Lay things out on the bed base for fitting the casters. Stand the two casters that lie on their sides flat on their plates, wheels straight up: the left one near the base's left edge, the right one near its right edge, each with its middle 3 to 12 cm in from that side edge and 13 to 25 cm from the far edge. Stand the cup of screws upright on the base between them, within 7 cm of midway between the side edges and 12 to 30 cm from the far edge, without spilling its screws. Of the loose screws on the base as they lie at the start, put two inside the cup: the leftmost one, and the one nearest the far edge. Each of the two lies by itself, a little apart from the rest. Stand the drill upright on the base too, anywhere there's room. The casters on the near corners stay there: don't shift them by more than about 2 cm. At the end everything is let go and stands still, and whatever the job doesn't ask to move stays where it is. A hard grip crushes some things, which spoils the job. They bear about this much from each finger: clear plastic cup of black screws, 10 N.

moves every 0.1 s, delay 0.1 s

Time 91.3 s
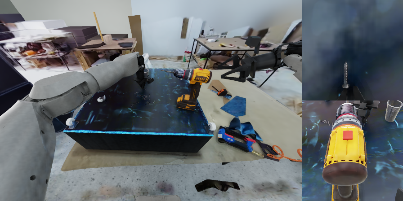C544 R576551349415543530533500594089e671561242 L483612400508600497439503421004e423557308 E500543

L502507500
L502507499
L503507499
L502507500
L502500499500500500506
L502493499
L502484500
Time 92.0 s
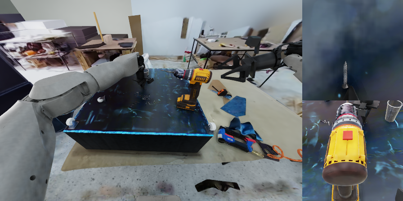C544 R576551349415543530533500594089e671561242 L483613400509600497439503421000e423557308 E500543

L502474499
L502473500
L502475501
L501484501
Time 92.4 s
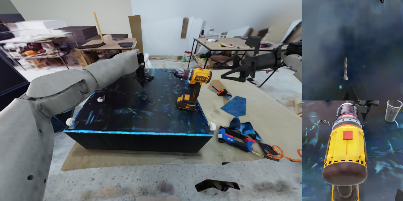C544 R576551349415543530533500594089e671561242 L483609400508600496439502421000e423555309 E500543

L500491500
L501495499
L501495500
L501495500
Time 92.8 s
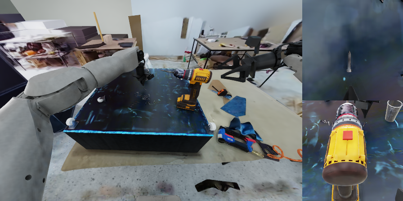C544 R576551349415543530533500594089e671561242 L483605400509600497439503421000e423553309 E500543

L500496500
L500497500
hold
L500498500
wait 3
L503507499500500500524
L505515498500500500524
L504511498500500500515
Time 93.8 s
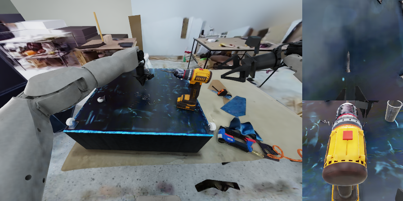C544 R576551349415543530533500594089e671561242 L484605400509600497439503421015e423553309 E500543

L504514497
L503515498
L503514499
L502512499
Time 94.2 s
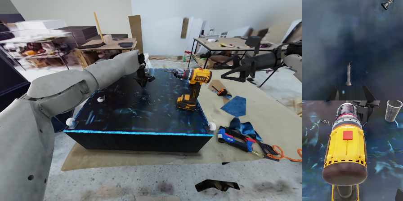C544 R576551349415543530533500594089e671561242 L485610399509600497439503421023e423555309 E500543

L502510500
L502508500
L501508500
L501509500
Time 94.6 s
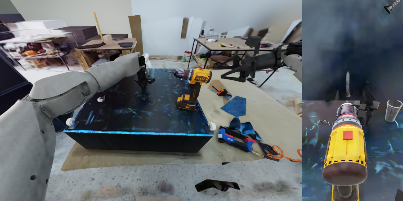C544 R576551349415543530533500594089e671561242 L485612399509600496439503421023e423557309 E500543

L501512500
L501512500
L501511500
L502511500
L502511499
L502511499
L502511499
L501510500
L501511500
L502511500
L502510499
L502510499
L501510500
L501510500
L501510500
L502508499
L502506499
L501506500500500500495
L500506500500500500495
L501507500500500500492
L502507500500500500492
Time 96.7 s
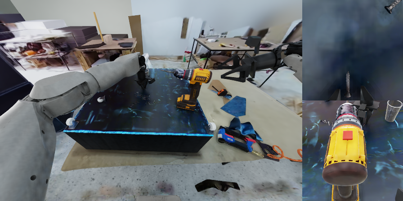C544 R576551349415543530533500594089e671561242 L485612399509600497439503421018e423557309 E500543

L502507500500500500493
L502507499500500500495
L502507499500500500495
L501507499500500500495
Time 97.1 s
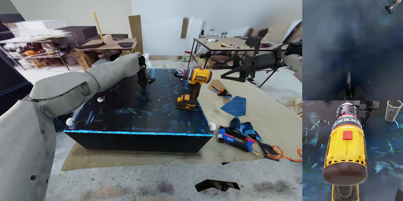C544 R576551349415543530533500594089e671561242 L485612399509600497439503421007e423557309 E500543

L500507500500500500495
L501507500500500500495
L501506499500500500495
L501498499500500500506
L501491500
L500481500
L500470500
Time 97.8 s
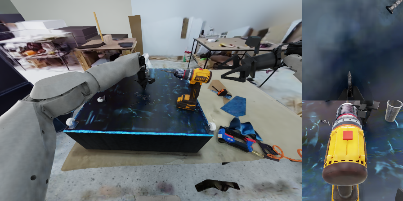C544 R576551349415543530533500594089e671561242 L485613399509600497439503421005e423557309 E500543

L500468500
L500469502
L500479501
L499489500
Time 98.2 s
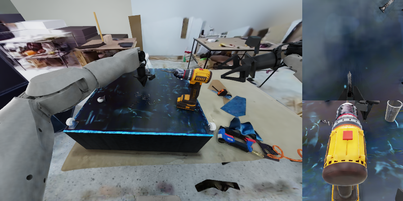C544 R576551349415543530533500594089e671561242 L485605399509600497439503421005e423554309 E500543

L499493500
L499493499
L499494499
L499494500
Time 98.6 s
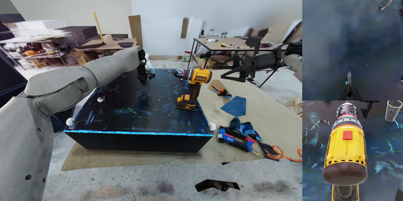C544 R576551349415543530533500594089e671561242 L486604399509600497439503421005e423553309 E500543

L500496500
L500497500
L500497500
L500497500
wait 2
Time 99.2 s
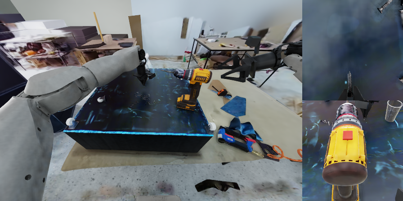C544 R576551349415543530533500594089e671561242 L486603399509600497439503421005e423552309 E500543

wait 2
L501492505502502501500
L501485510504503501500
L503473519508506502500
L505466525510507503500
L507462530512509505500
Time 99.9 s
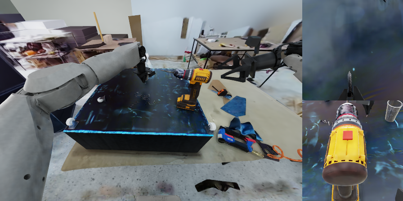C544 R576551349415543530533500594089e671561242 L485597403506600502435506424005e426549310 E500543

L508463531513510507500
L508471528512509508500
L508479523510508508500
L506487521509507509500
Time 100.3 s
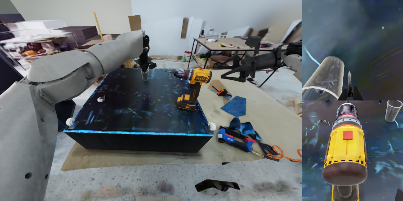C544 R576551349415543530533500594089e671561242 L487584415498598519425511435005e433542312 E500543

L504493519508506510500
L504496511504503506500
L505497510504503506500e513506503
L502497513505504508500e513508503
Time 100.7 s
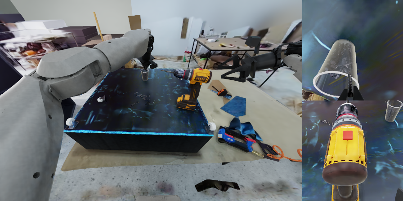C544 R576551349415543530533500594089e671561242 L488582421488595528420508441005e439540313 E500543

L502502510504504506500
L504506507502503505500
L502503508503503506500
L503500508503503505500
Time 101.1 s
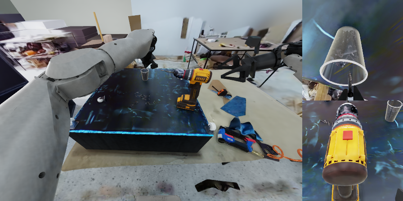C544 R576551349415543530533500594089e671561242 L488581425482592534417504444005e443542314 E500543

L504499507503503504500e508507502
L502498507503503504500e508508502
L502503506502502504500
L500506504501501503500
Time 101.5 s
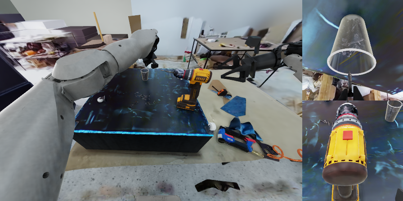C544 R576551349415543530533500594089e671561242 L489579428478589539415502447005e445543315 E500543

L502503502
hold
hold
hold
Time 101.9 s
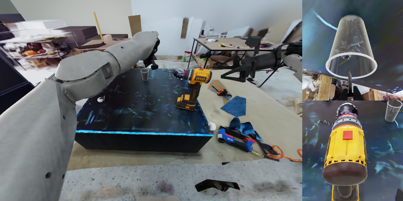C544 R576551349415543530533500594089e671561242 L489581429476589539415500447005e447544315 E500543

L498504504
L495508508
L491513512
L491517513
L493515510e513513502
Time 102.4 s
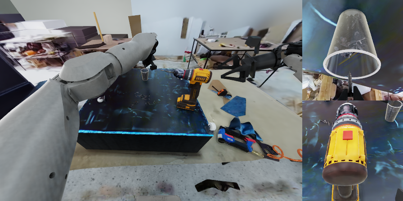C544 R576551349415543530533500594089e671561242 L487584433476589540415501448005e449545315 E500543

L497513506e510513501
L499514503
L499511503
L498509503
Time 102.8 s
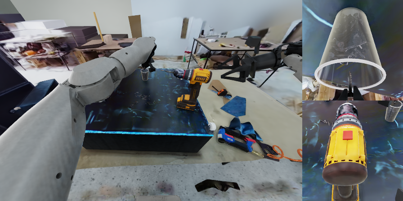C544 R576551349415543530533500594089e671561242 L485589435476589540415501448005e452549316 E500543

L499505502
L500505501
L499506501
L499508501
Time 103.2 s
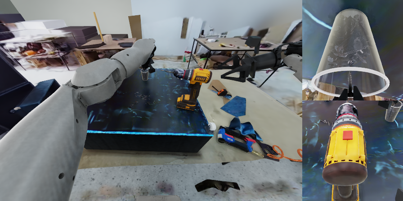C544 R576551349415543530533500594089e671561242 L485591436476589540415501448005e453550316 E500543

L499507501
L499504500499500501514
L500501500499500501510
L501500500500500500505
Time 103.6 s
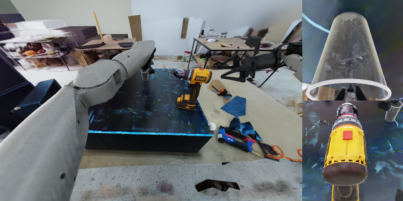C544 R576551349415543530533500594089e671561242 L484593437476589539415500448013e454551316 E500543

hold
hold
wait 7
L502490497
L503482495
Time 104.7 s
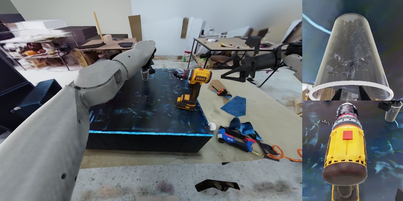C544 R576551349415543530533500594089e671561242 L485593436476589539415500448015e454551316 E500543

L502470490500500499540
L500457486500498497540
L486466482498494492535
L474481479497491488516
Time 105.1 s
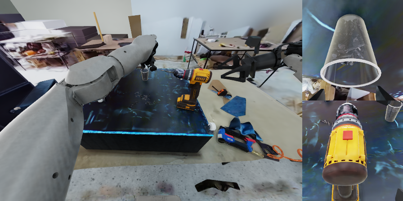C544 R576551349415543530533500594089e671561242 L487583431477590538415501447054e448548315 E500543

L470495485497492491506
L466504485496492492500
L469505480495491488500
L481502483496494490500
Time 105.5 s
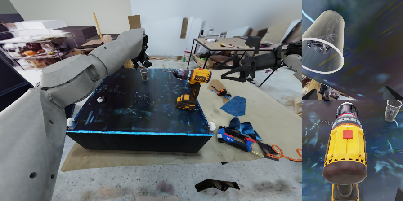C544 R576551349415543530533500594089e671561242 L477581424487594532423511437064e434547312 E500543

L474501485496493491500
L470501481495490489500
L479502484496493490500e468497488
L471504485497492491500e466496486
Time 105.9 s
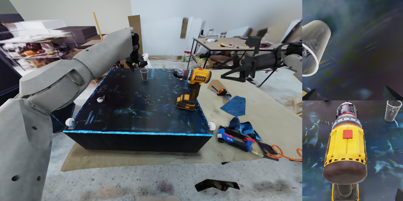C544 R576551349415543530533500594089e671561242 L470581416499597525432518429064e422550308 E500543

L469500482497490489500
L477495485497493490500
L472500485497493491500
L471504480496491488500
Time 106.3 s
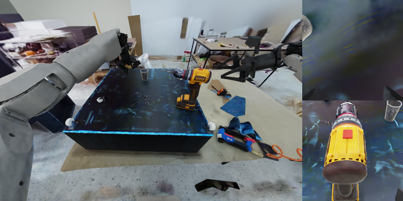C544 R576551349415543530533500594089e671561242 L460581410509597522444523421064e409551302 E500543

L480506482496493491500
L472507484496492491500e472500481
L471504482495491488500e469500477
L477499485497493491500
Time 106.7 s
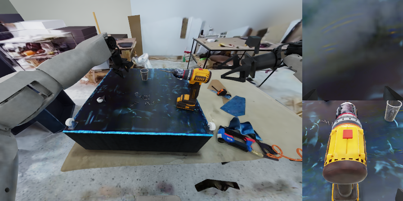C544 R576551349415543530533500594089e671561242 L453585403522596517456525414064e399553296 E500543

L472500485497492491500
L472503481496491488500
L479506483496493491500
L472509483496492492500
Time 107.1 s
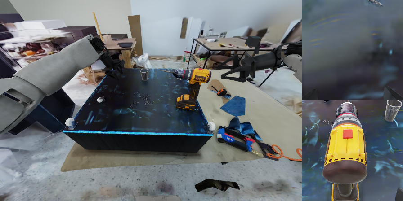C544 R576551349415543530533500594089e671561242 L444585396534593516470527409064e389555287 E500543

L473507481496491488500
L479505484497493490500
L472507483496492491500
L472506481496490488500e477503471
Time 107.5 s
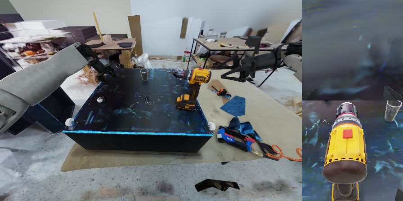C544 R576551349415543530533500594089e671561242 L435588389544588515483525405064e381559278 E500543

L480504485497493492500e483500478
L475505486497493494500
L478505485497493491500
L477507482496492488500
